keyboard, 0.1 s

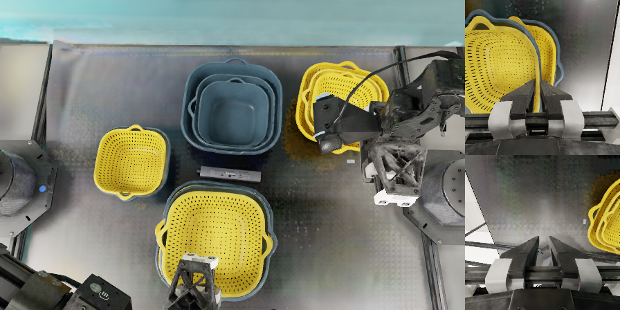R 231 504 123, -1 97 -25, 8 25 96, 14. L -19 547 -55, 24 93 26, -6 28 -96, 4. Camera 716, 3 96 29, 100 -3 0

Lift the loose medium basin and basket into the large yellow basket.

L> f2 w1 x4
